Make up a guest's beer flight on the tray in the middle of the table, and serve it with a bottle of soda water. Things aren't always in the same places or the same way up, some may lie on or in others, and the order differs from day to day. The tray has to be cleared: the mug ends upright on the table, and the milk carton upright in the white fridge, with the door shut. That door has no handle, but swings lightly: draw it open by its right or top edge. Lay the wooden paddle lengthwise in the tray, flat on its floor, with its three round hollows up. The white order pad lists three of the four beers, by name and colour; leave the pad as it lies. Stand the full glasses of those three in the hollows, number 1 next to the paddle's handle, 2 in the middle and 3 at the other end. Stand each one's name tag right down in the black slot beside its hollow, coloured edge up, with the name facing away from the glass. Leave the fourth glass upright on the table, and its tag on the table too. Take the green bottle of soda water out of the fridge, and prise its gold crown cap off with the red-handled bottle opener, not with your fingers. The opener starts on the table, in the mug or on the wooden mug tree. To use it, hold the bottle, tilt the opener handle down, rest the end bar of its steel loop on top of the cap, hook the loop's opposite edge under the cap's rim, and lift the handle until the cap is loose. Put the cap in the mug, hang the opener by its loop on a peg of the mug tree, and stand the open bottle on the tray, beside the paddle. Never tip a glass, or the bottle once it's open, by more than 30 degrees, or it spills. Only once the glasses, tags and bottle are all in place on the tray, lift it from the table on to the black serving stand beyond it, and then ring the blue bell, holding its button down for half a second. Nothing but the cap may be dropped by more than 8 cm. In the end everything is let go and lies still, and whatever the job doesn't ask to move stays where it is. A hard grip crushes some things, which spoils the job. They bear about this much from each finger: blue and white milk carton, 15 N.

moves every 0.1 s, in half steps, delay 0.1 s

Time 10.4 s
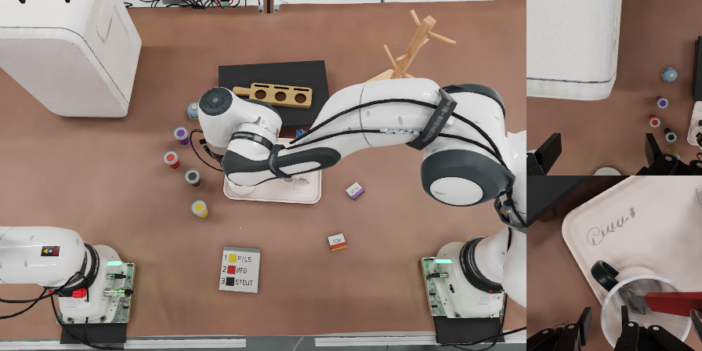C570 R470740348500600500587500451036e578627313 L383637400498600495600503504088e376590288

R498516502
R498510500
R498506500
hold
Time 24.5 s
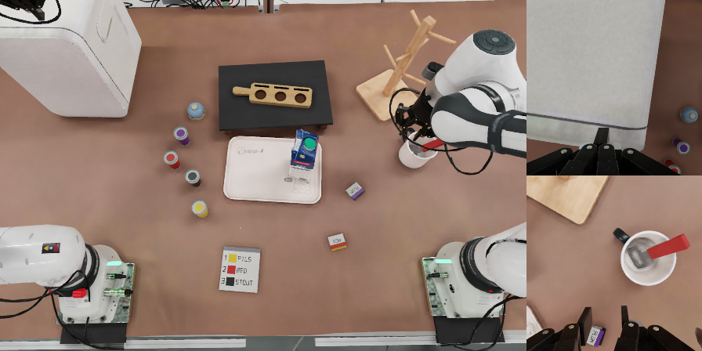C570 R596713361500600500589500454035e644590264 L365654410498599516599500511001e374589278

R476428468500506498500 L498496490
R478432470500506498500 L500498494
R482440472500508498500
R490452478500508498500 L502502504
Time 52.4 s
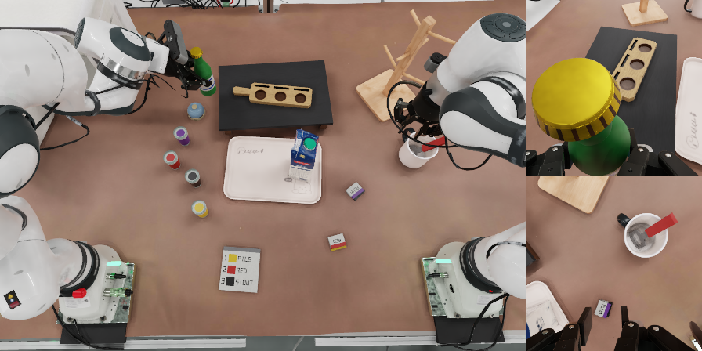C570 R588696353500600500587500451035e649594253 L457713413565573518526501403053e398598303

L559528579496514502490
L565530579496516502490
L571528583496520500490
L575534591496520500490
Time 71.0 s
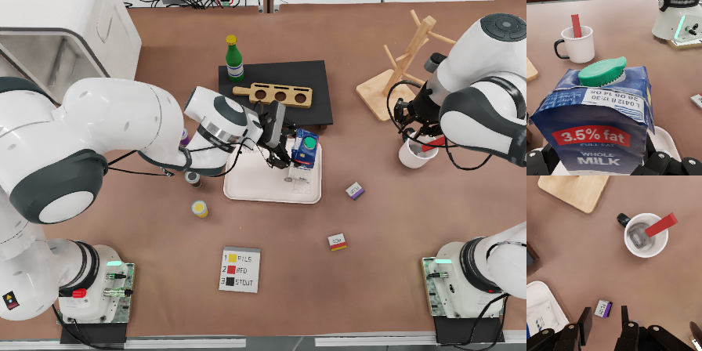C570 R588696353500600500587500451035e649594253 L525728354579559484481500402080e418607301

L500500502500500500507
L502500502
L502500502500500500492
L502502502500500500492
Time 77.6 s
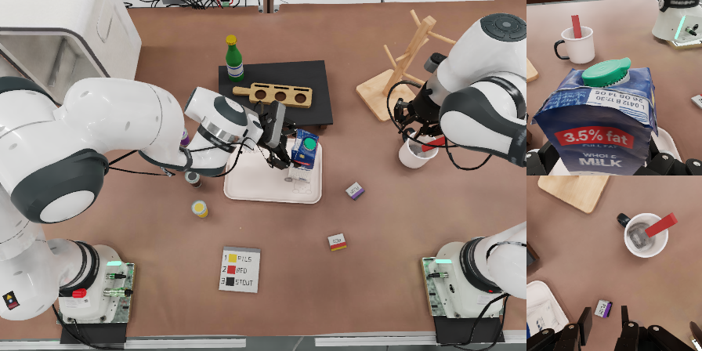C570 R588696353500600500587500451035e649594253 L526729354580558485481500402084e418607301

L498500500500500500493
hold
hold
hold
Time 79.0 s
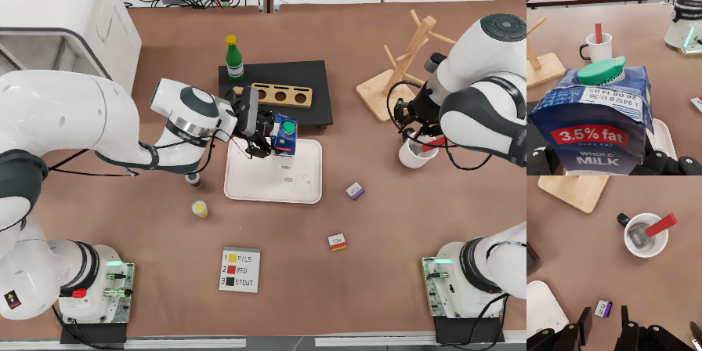C570 R588696353500600500587500451035e649594253 L508714358581559495494501400077e402596294

L410458517498474498500
L410456517498474498500
L412458517500474498500
L410460517500474498500
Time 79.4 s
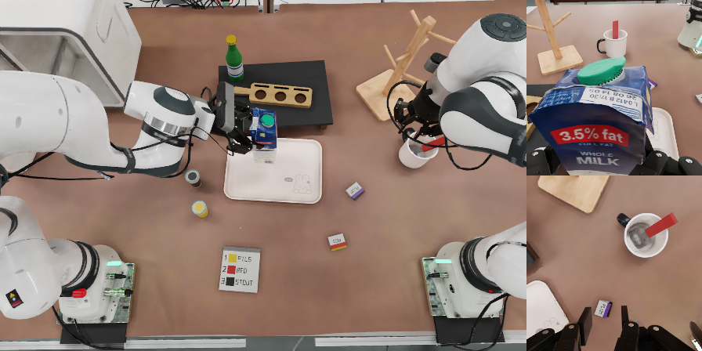C570 R588696353500600500587500451035e649594253 L495711361580559504505500400077e392592290

L408460519500474498500
L410464519500476498500
L408466521500476498500
L406468521500474496500
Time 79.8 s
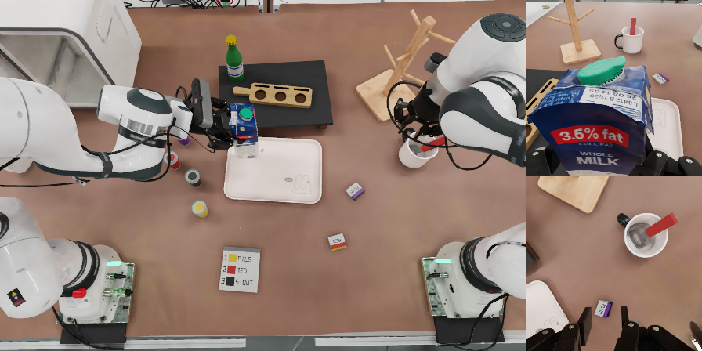C570 R588696353500600500587500451035e649594253 L481708364579560513516500401077e383590285

L408472521500474496500
L408474521502474496500
L406476523502476498500
L408476523504476498500
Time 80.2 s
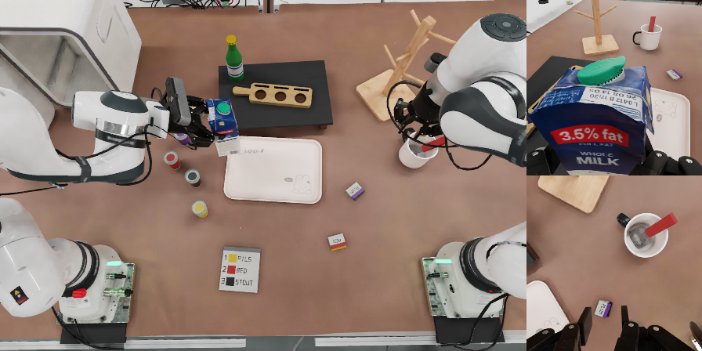C570 R588696353500600500587500451035e649594253 L465707367577560522529499404077e374589279

L408476525504476498500
L406478525504476498500
L408478525504476496500
L406478525504476496500
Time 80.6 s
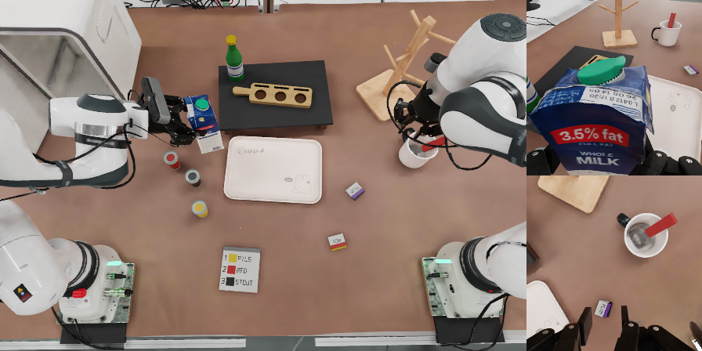C570 R588696353500600500587500451035e649594253 L451707370574560531539499408077e367589274

L406476525504474496500
L408476527504476498500
L406474527504476498500
L404476527504476498500
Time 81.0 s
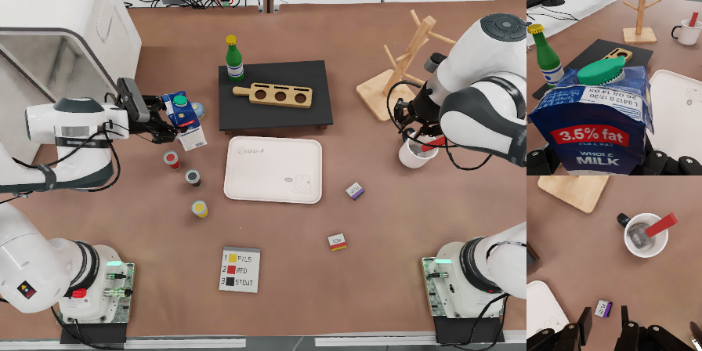C570 R588696353500600500587500451035e649594253 L437707373570560539549499413077e362590269

L404476527504476498500
L404478527504478498500
L402478527504478500500
L404478527504478500500
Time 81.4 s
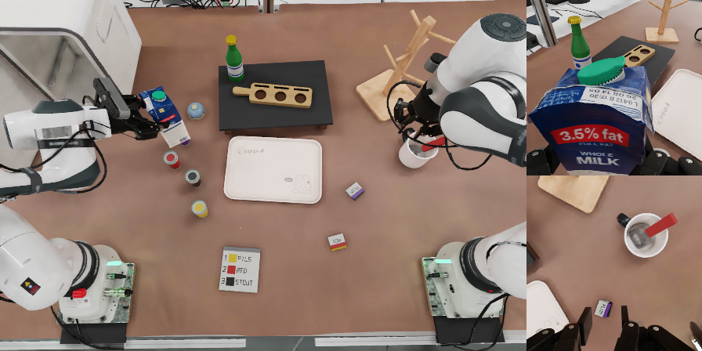C570 R588696353500600500587500451035e649594253 L425707375566559546558498419077e359591265

L402478527504478500500
L400478527504478500500
L402478527504478500500
L400482527502478500500
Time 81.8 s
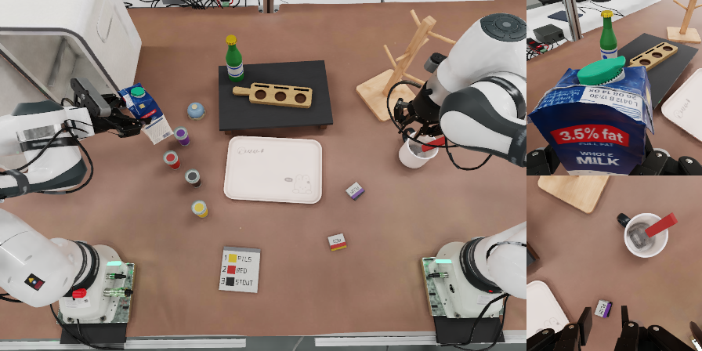C570 R588696353500600500587500451035e649594253 L411707378561559553566499425077e357592261

L400484527502478500500e478510472
L402486527502476500500e482508478
L400490529502476500500
L400492529504476502500
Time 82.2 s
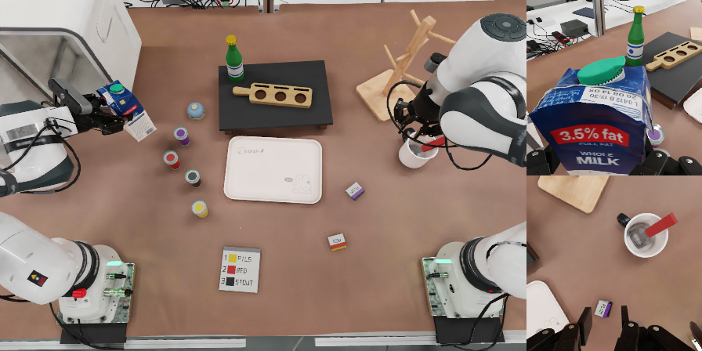C570 R588696353500600500587500451035e649594253 L397708381555559559574498433077e355592259

L398494531504478502500
L396500533504476502500
L394504535502476502500
L396508539502476502500
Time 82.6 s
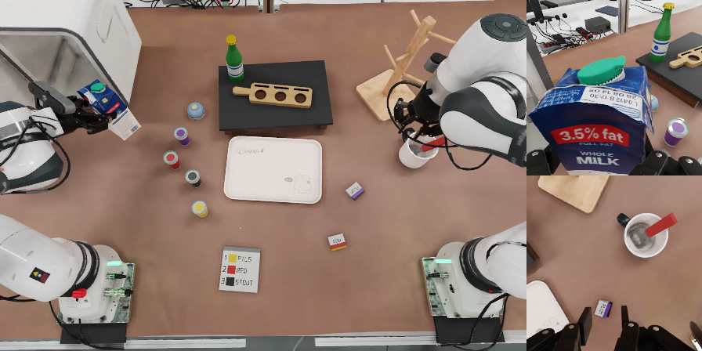C570 R588696353500600500587500451035e649594253 L382709383547559566582499443077e355593258

L394512543502476502500
L392516547500476504500
L390520549500476504500
L388524553498474504500
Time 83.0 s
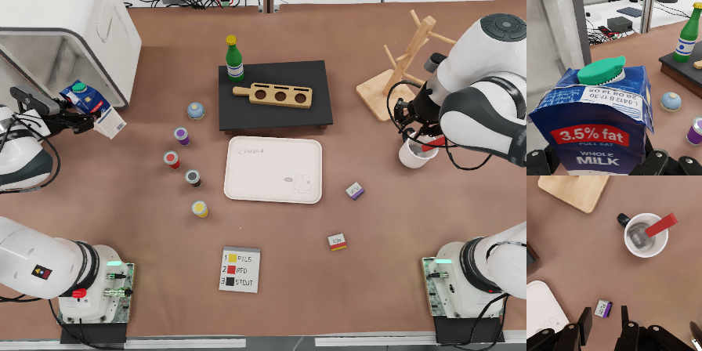C570 R588696353500600500587500451035e649594253 L371711384542557571587498450077e355592259

L385526557498474506500
L393524555498478506500
L415520573498482506500
L435516589498486506500
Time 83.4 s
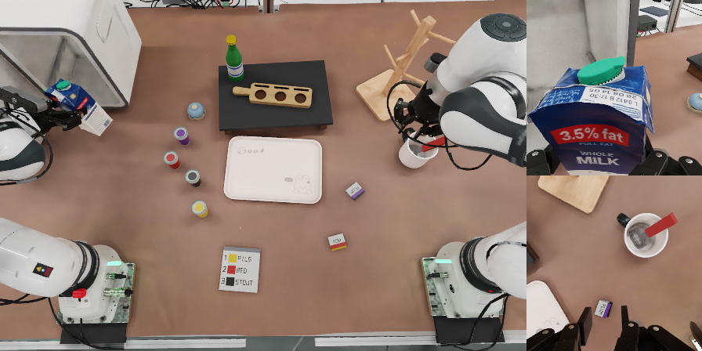C570 R588696353500600500587500451035e649594253 L359714388534557575592498460077e357591266

L457512606498490506500
L471514616496494506500
L483516622496498506500
L489516624494498506500
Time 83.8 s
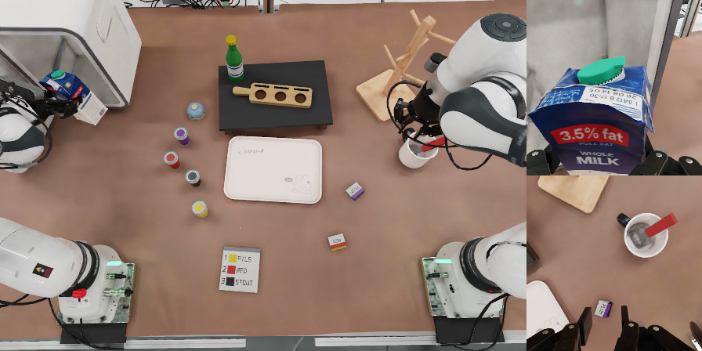C570 R588696353500600500587500451035e649594253 L354714400531556577593499463077e362590280

L493516622494496506500
L493516614494496504500
L495514598496496504500
L493514586496496502500
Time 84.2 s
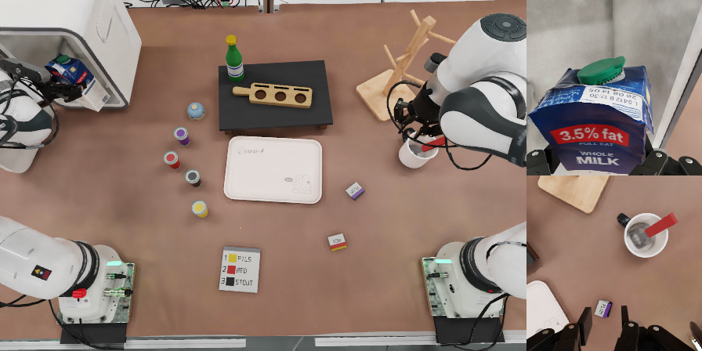C570 R588696353500600500587500451035e649594253 L354715412531557576593499463077e367591291

L493512574
L495508568
L495506558
L496510548
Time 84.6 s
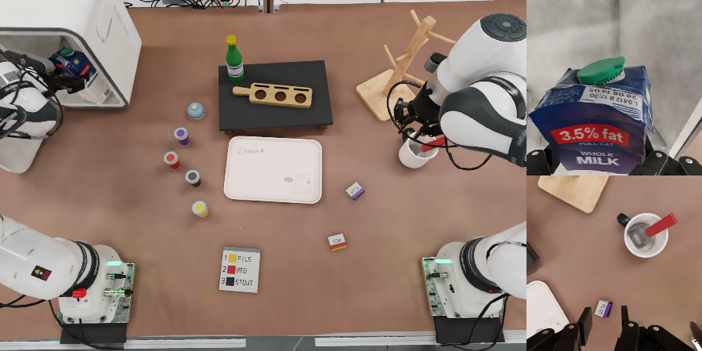C570 R588696353500600500587500451035e649594253 L354716419531558575593499463077e371593299

L496514540
L496520534
L496522530
L496522530
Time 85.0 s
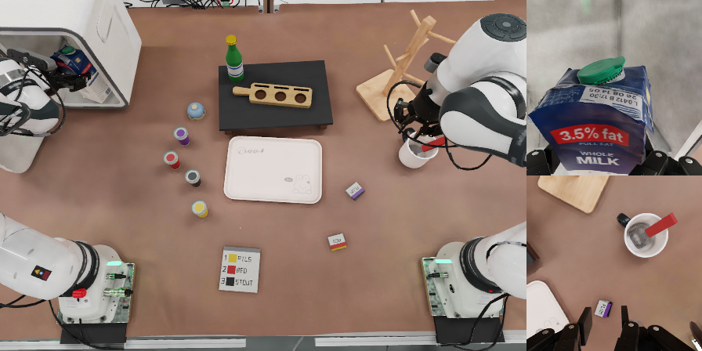C570 R588696353500600500587500451035e649594253 L354718420531558575593499463077e372594302

L494520530
L494514530
L494510530
L494504530
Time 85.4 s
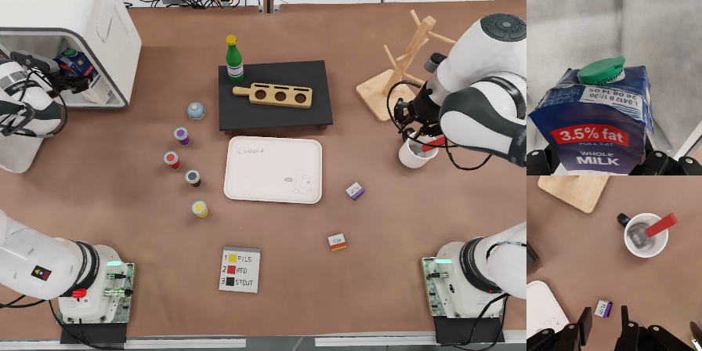C570 R588696353500600500587500451035e649594253 L354720420531559575593498464077e373594304

L494502530
L494500530
L494502528
L494504524
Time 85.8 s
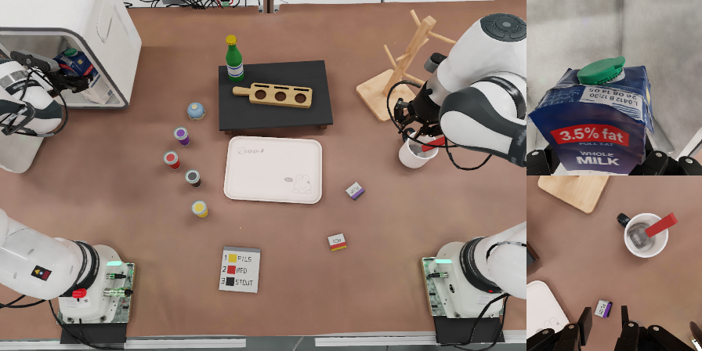C570 R588697353500600500587500451035e649594253 L354720421530558575593498464077e373595305

L496506516
L498506508
hold
hold
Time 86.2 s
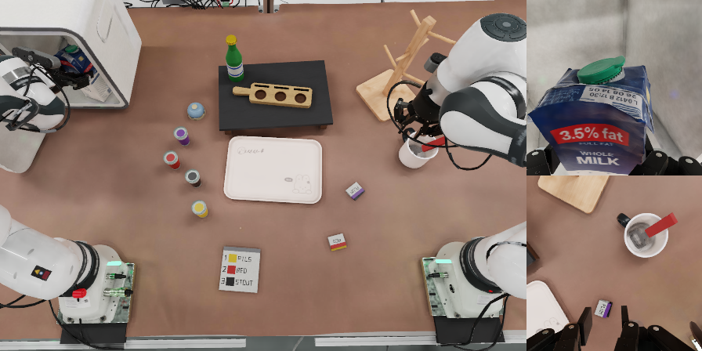C570 R588697353500600500587500451035e649594253 L354721424529559576593500464077e374596307

L500500494
L500500494
L500500494
L500500494
L500500494
L500500494
L500500494
L500500494500500500511
L500500494500500500511
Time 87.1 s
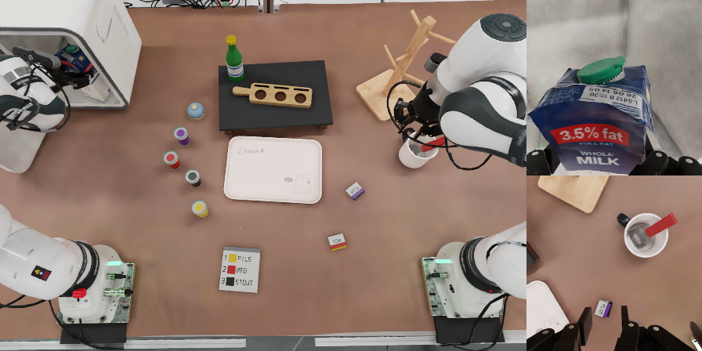C570 R588697353500600500587500451035e649594253 L354721425529559576593500464077e375596308

L500500496500500500510
L502496498
L502494500
L502494500
